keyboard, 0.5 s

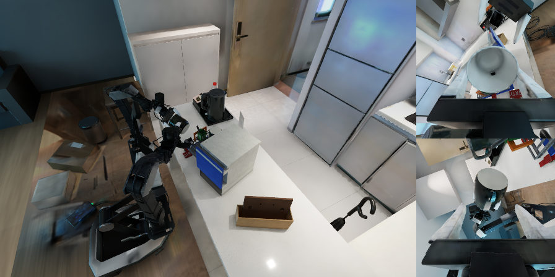R -178 742 809, 8 27 96, -29 93 -23, 101. L -200 758 916, 69 10 -71, -57 68 -46, 91. Camera 1055, 0 70 71, 100 0 0

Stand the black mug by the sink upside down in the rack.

R> a3 r4 s3 i1 j5 L> a6 r3 s17 e4 l3 x41
